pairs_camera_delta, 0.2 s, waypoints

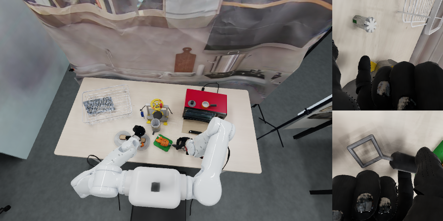R 84 282 1297, -79 50 37, -21 34 -92, 17, tips 0 -140 190, 5 -167 184, -4 -127 90, 6 -125 86, 10 -127 69. L -219 169 1322, -36 18 92, 42 -85 33, 36, tips -31 135 191, -25 177 184, -11 134 94, -1 132 79, 10 126 67. Camera 1305, 1 -46 -89

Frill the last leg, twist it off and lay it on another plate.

R: position x=+0 y=+0 z=+0 rotation rx=+0.0 ry=-0.1 rz=+0.0 grip=-16 thumb thumb_x=+0 thumb_y=+0 thumb_z=+0 index index_x=+0 index_y=+0 index_z=+0 little little_x=+0 little_y=+0 little_z=+0 | L: position x=-10 y=-8 z=+11 rotation rx=-0.1 ry=-3.0 rz=+5.1 grip=+3 thumb thumb_x=+0 thumb_y=+0 thumb_z=+0 index index_x=+0 index_y=+0 index_z=+0
